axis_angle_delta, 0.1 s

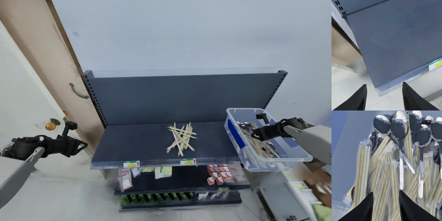R 628 -459 128, 49 18 -85, 30 -95 -2, 32. L 523 477 183, 62 -26 -75, -38 -92 0, 44. Base. Camera 154 62 707, 77 0 -64, 0 -100 0

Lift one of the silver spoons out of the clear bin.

right position: 0.8 -1.4 -2.2; rotation: -0.54 0.84 -0.06 2.0; gripper: 3.2
left position: 0.0 0.0 0.0; gripper: 4.4
